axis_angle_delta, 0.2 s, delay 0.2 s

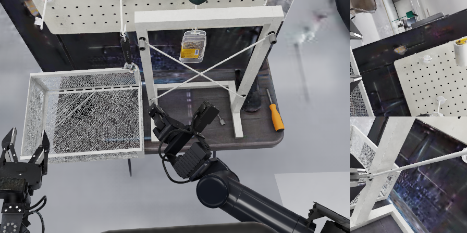R 503 44 149, 83 44 -35, -1 -62 -78, 13. L 390 327 280, 100 2 -1, 1 -94 -34, 54. Camera 137 0 925, 41 -1 -91, -3 -100 0

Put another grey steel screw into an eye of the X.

right position: 0.7 0.0 0.0; rotation: -0.51 -0.84 0.20 0.2; gripper: 0.0
left position: 0.0 0.0 0.0; gripper: 5.5
